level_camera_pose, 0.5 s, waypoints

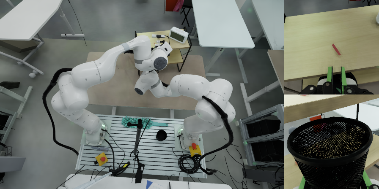R 103 909 719, 39 20 90, 92 0 -40, 80. L 100 763 713, 2 57 82, 100 0 -2, 12. Camera 1139, 0 91 42, 100 0 0
R526727430539520590592500460080 L525691428502557582600500498012

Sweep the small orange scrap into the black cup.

R526727430539520590592500460039 L525692432503547588600500497005
